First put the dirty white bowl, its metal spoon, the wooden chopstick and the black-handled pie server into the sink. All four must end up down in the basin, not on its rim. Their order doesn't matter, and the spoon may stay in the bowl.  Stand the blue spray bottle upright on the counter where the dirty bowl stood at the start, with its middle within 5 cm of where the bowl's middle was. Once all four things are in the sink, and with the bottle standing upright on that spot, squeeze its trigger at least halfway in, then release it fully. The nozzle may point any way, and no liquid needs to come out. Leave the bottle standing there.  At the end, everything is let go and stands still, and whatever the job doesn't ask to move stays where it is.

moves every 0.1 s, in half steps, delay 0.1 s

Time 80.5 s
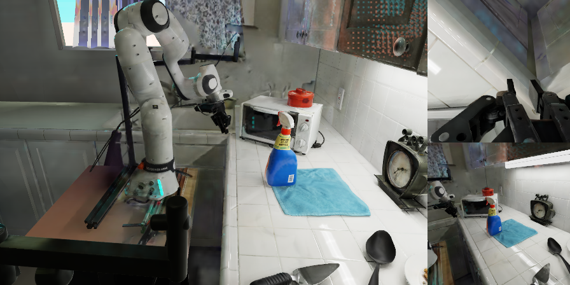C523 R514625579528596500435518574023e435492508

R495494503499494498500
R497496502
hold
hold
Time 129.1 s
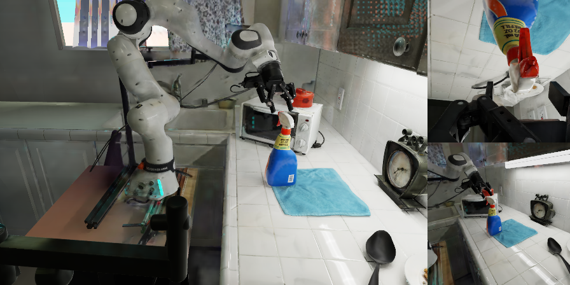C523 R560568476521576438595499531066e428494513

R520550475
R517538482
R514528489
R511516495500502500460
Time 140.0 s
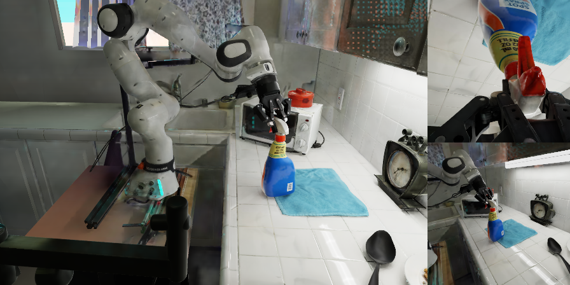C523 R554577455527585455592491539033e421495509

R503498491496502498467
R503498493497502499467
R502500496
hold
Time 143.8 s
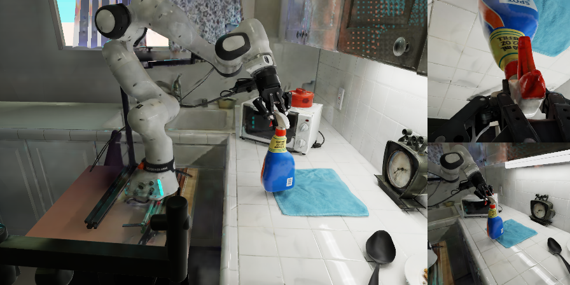C523 R553570452528584454591491540033e419496509

R485502429498480504490
R484502424496476505490
R488502441495478503490
R488502434493476504490
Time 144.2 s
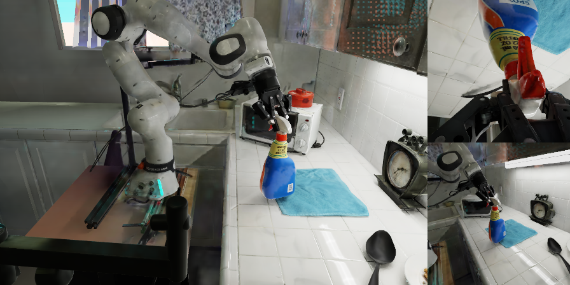C523 R551570441531585457587492548033e418496506

R488502429493474504490
R492502443493478504490
R489502436494476506490
R490502430494474506490
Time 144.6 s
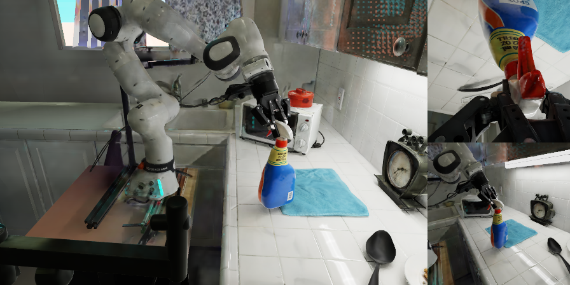C523 R548571430534585460582494557033e418495503

R496498443495478503490
R497496437495478503490
R501494440495478503490
R504492443498478504490
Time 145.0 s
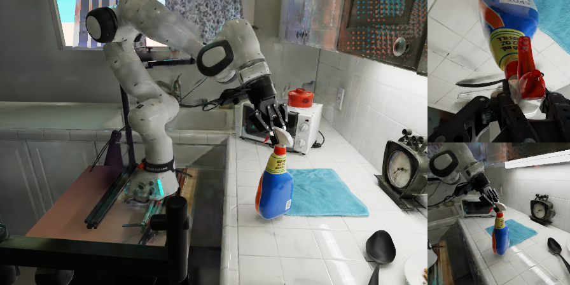C523 R545572419537585462575497566033e418495499

R505500449498480504490
R510506460498484501490
R513510472498486501490
R515508483498490501490
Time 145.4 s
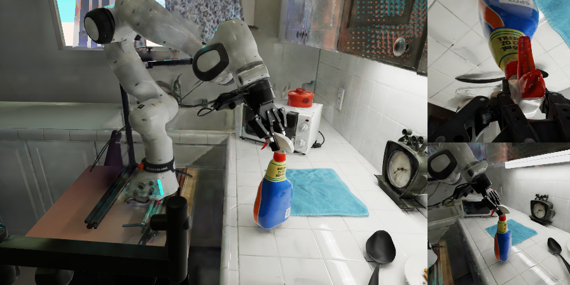C523 R543573412538585464570499571033e419495495

R516508495500492500490
R516508499
R516510502
R514510503
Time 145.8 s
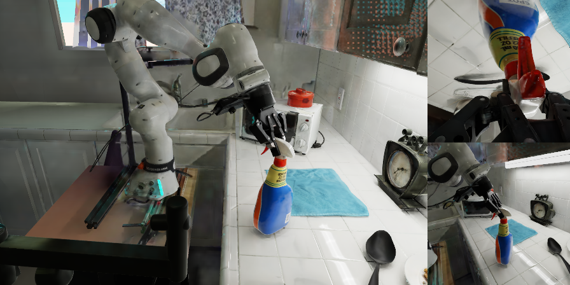C523 R543575410538586465568500573033e421494494

R513512506
R512514507
R510510508
R508506509
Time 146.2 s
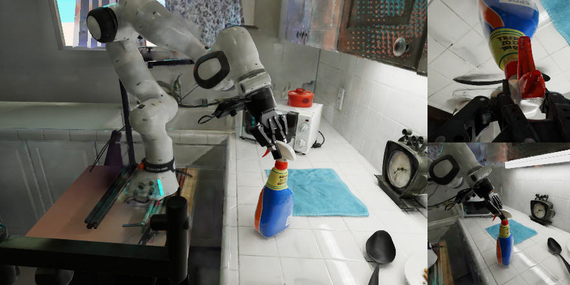C523 R544577409538585465568500573033e422494493

R507506510
R507506510
R507506510
R507506510
R507506510
R505506508
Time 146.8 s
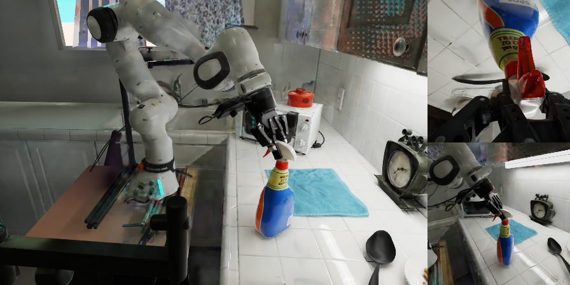C523 R545577409539585465568500574033e423494493

R502506506
R500506504
R499506503
R499506503
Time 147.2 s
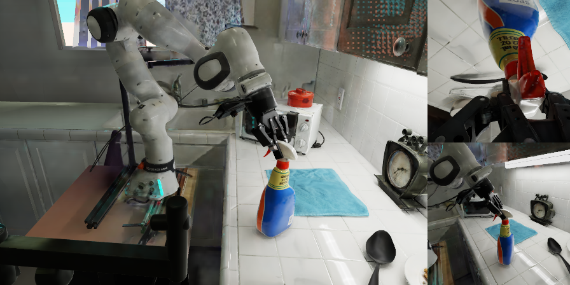C523 R545577410539585465567499574033e423494493

R500506504
R500506504
R499506503
R499506503
R499506503
R499506503
R499506503
R499506503501500502530
R499506503501500502530
R499506503501500502530
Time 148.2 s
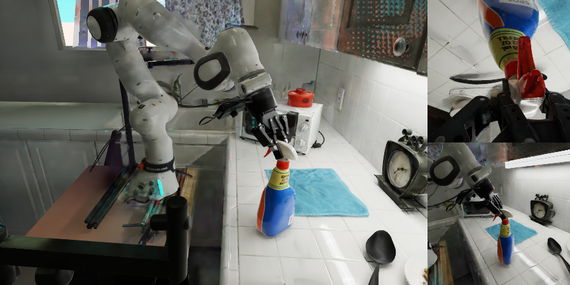C523 R545577410540585466567499574041e423494493

R497502499498500501521
R497498495498502501512
R496494493
R496494493
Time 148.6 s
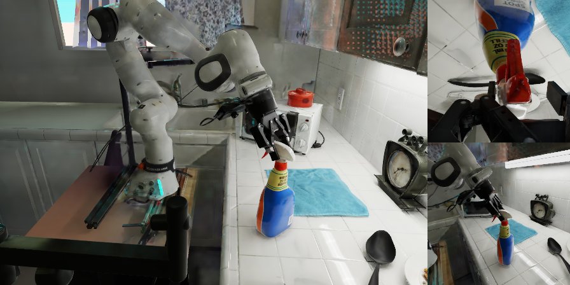C523 R546578411539586466567499575062e423494492

R496494493
R496494493
R496494493
R496494493
R498494494
R499494498
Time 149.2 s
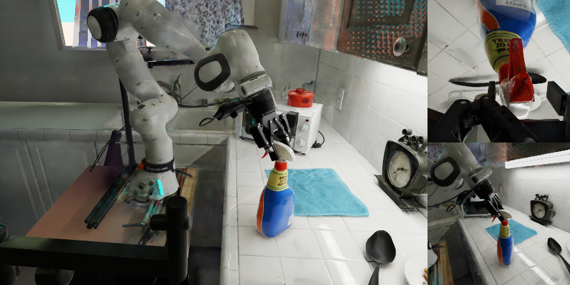C523 R545578410539585466567499574062e423494493

R486458511
R471422526499500498500
R461390542494510502509
R454374554492520505509
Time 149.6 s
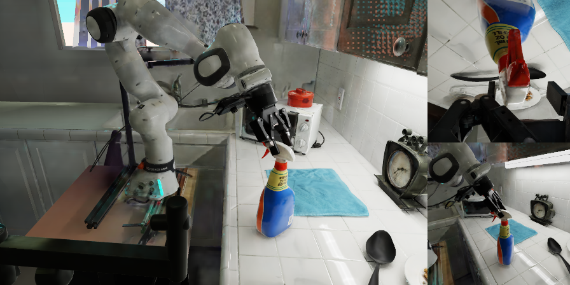C523 R545572411539585464567500574063e420495495

R462398556485530510516
R474428552483538514508
R488468541481544515515
R501494531479546516508
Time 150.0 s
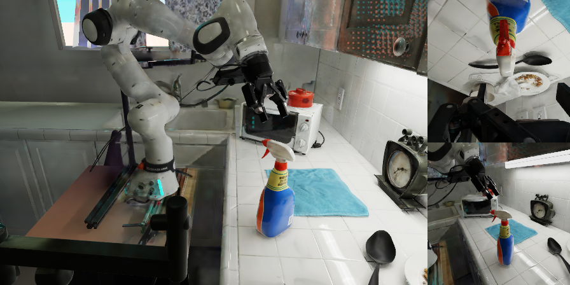C523 R541556420531582452577508563081e414497504

R507510522478546514507
R512518518475546514500
R514524515474546512500
R517528515475546509500
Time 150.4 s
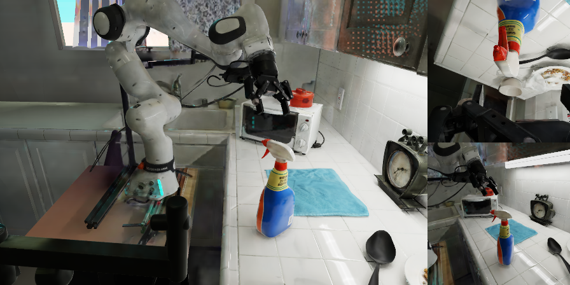C523 R541556425512574434590520539088e421496511

R517530515474546507500
R516532514473546506500
R518534512472544504500
R518536512472544504500
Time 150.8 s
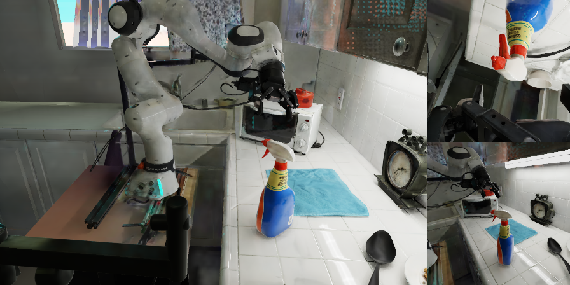C523 R542559428496564424595526517088e431494512

R518538510472544501500
R519542507471542500500
R520544501473542499500
R521546499473544499500
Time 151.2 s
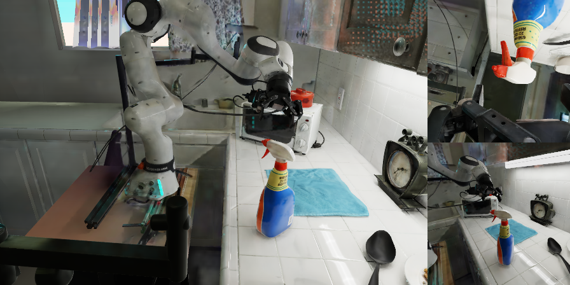C523 R543564431480550416596525492088e444492508

R523546495473544496500
R527548490473544496500
R528550484475546495500
R527552483478546495500
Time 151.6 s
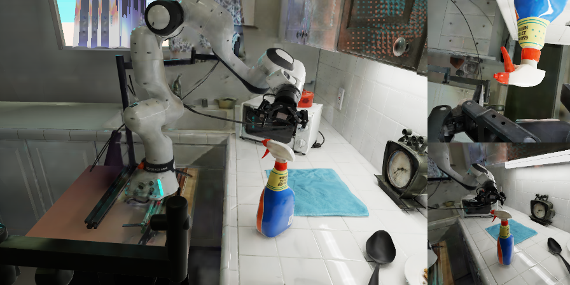C523 R545569429462535415592516465088e463494496

R525552479478546495500
R523548480481542496500
R519542485484534498500
R516534487488528500500
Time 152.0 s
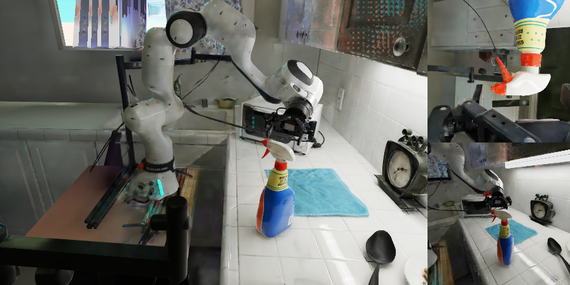C523 R547575425447527420584505446088e478500485

R511524491492522503500
R507518493492520503500
R504516495492518503500
R504516495493518504500
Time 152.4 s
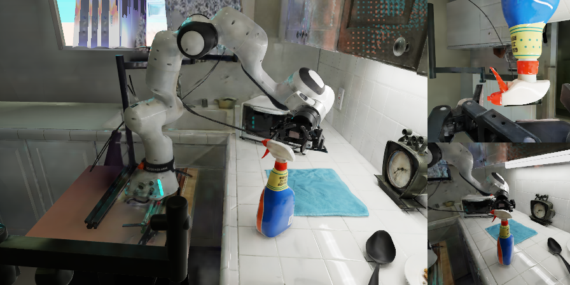C523 R548577422441525423579501439088e486504480

R504516495493516504500
R503514501496512505500
R503512505499508506500
R501508509502506506500
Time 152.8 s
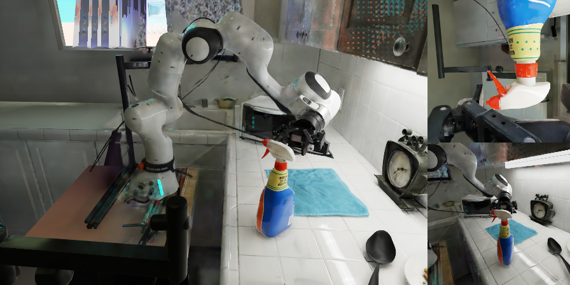C523 R548578420437522426575497434088e489507478

R499504510503504508500
R499504510503504508500
R498504508503504508500
R498506508504502507500
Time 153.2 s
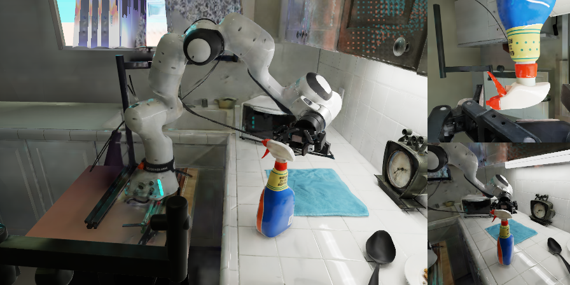C523 R549578421436521426575497434088e491508477

R499506506505502504500
R498504504505502504500
R498500504
R497500502
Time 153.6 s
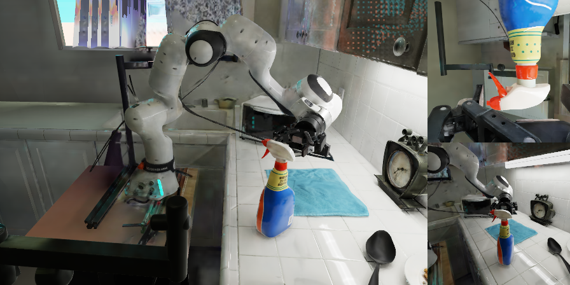C523 R549579421435520427574499433088e492509478

hold
hold
hold
hold
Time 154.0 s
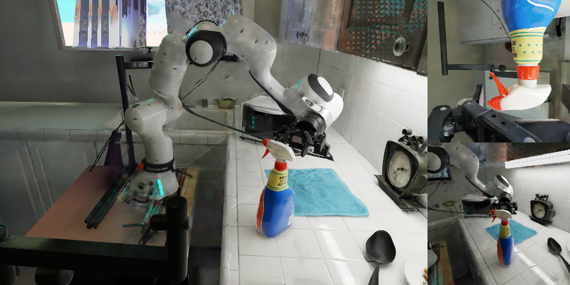C523 R549579421434521428574500433088e492509477

R482504483
R465508468500502500500
R466508470
R460512464
R460512464
R460510464
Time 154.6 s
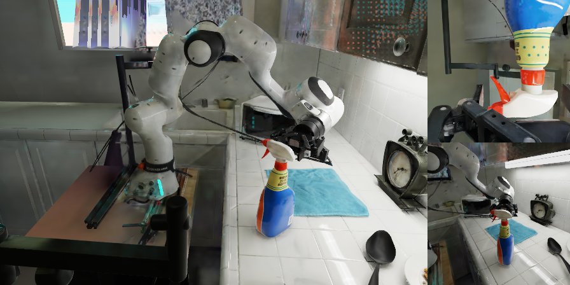C523 R545581417431520430572501430088e491509476

R468504473500496496500
R472502475500494496500
R476504477500494496500
R477506479500494496500
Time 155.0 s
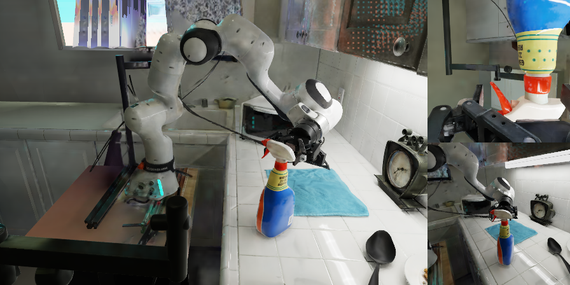C523 R541582414431520431571501429088e489508475

R481504481500494496500
R481504481500494496500
R481504481500492496500
R480504480500492496500
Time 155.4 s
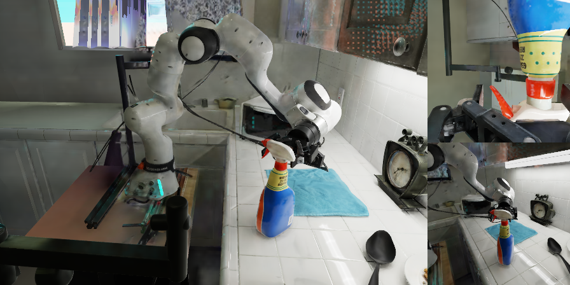C523 R539582412430520431571502429088e488507475

R480504480500492496500
R484502482500492496500
R489500486500492496500
R491500489500492496500
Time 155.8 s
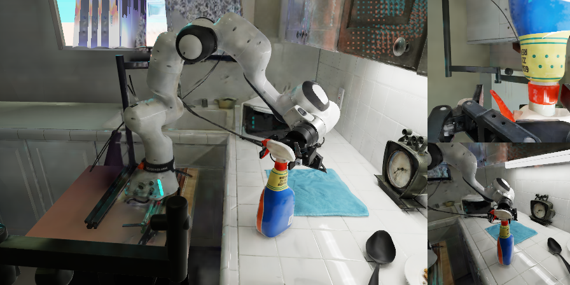C523 R537583410430520431571502429088e487507475

R493500490498492497500
R493500490498492497500
R493500490498492497500
R495498492498494497500
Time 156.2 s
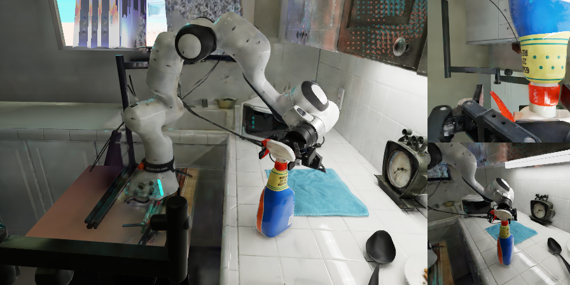C523 R537583410431521430571502430088e486506475

R496496493
R498496497
hold
hold
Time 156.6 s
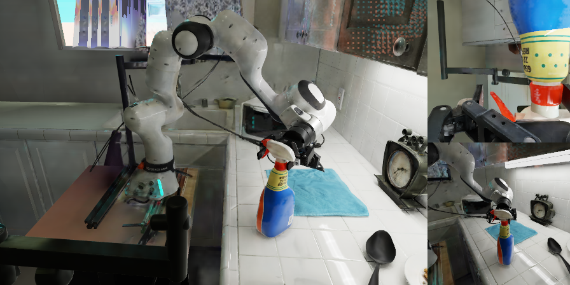C523 R536583409433521429573500431088e484505476

R503502501
R503502501
R503502501
R503502501
R503502501
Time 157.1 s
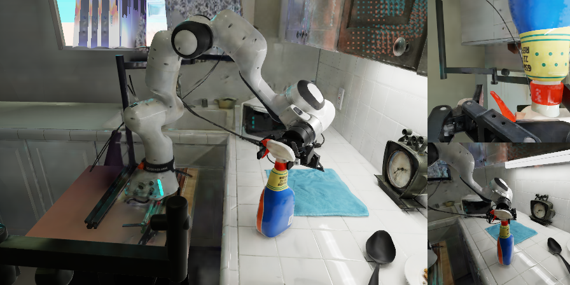C523 R536582409433521429573500432088e484504476

R503502501
R503502501
R504504500500500500492
R505504497500500500492
R509504496501500502494
R511504495
R515504493501502502492
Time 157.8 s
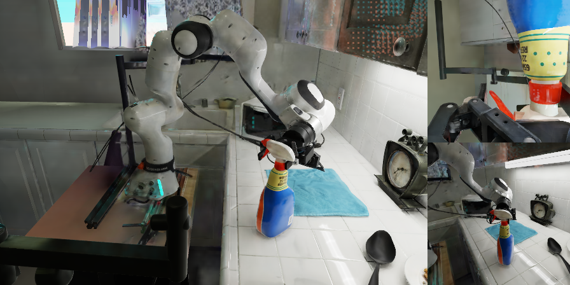C523 R536582409434521428573499432080e484504476

R519504492501502502492
R521504491501502502486
R519504492501502502492
R516504495501502502485
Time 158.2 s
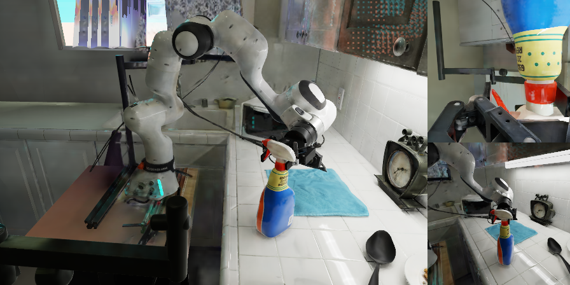C523 R538582408434521428574499432068e485505476

R511504498502502503492
R509504499502502503494
R506506501
R504504500
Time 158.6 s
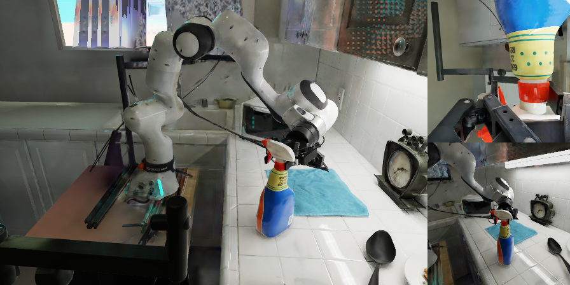C523 R539582408434521428574498433057e485505475

R504504500
R504504500
R503504501
R503504501
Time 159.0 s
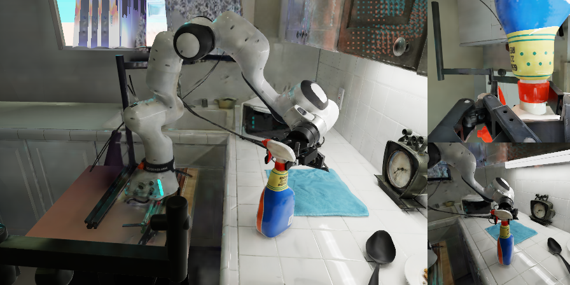C523 R539582407434521428573499432057e486506475

R503504501
R503504501
hold
hold
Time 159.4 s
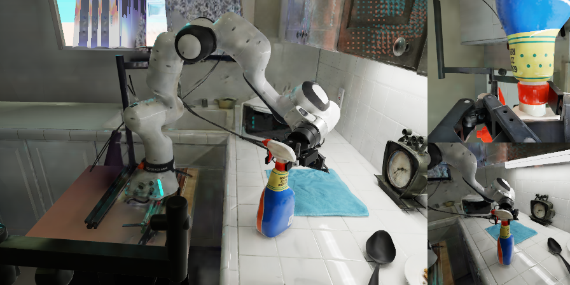C523 R539583407433521429573500432057e487506475

hold
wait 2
R495500503502500499508
R492500505502500499508
R488500508502500499514
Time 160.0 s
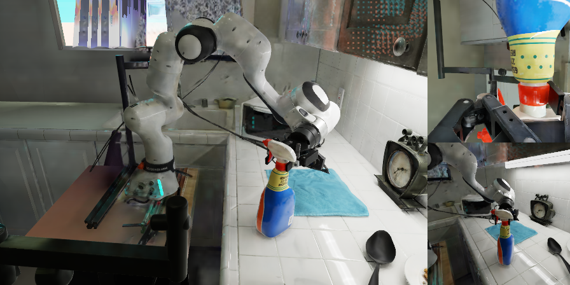C523 R539583407433521429573500432065e487507475

R484500508502500499507
R482500509500500500514
R479498511500500500507
R479498511499500498514
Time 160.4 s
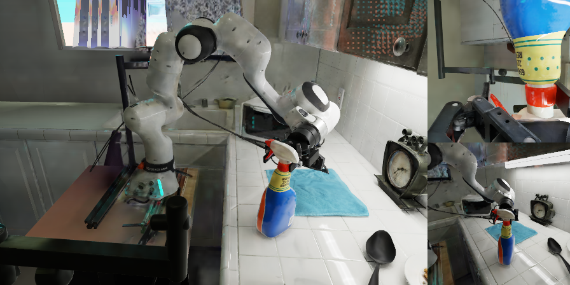C523 R539583408433521429573501432077e487507475

R479496511499500498508
R501486531501500497507
R522476548
R535470561
